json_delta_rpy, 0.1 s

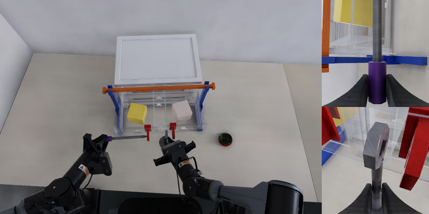R 224 -21 142, 77 41 -50, 47 -88 0, 10. L 199 210 203, 83 -27 -48, -52 -8 -85, 19. Camera 10 -6 937, 41 2 -91, 5 -100 0

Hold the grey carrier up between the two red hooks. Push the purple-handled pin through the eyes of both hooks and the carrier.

{"right": {"grip": 0.00}, "left": {"position": {"x": -0.2, "y": 1.1, "z": -1.3}, "rotation": {"roll": -0.1, "pitch": 0.0, "yaw": 0.2}, "grip": 0.00}}
